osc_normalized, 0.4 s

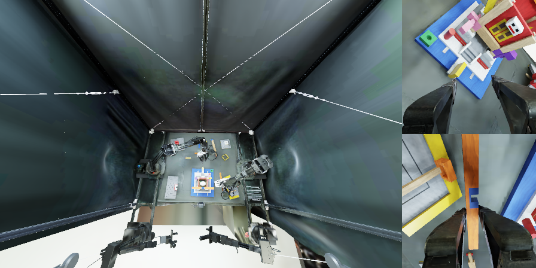R -112 -194 67, 17 -2 -99, -14 99 -5, 14. L 48 -25 150, -76 -7 -64, -53 64 56, 44. Camera -180 15 1234, 43 -1 -90, 1 -100 1

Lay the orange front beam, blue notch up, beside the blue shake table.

[0.253, -0.063, 0.190, 0.132, -0.286, -0.274, 1.00, 0.137, -0.112, 0.306, 0.184, -0.160, 0.693, -0.38]
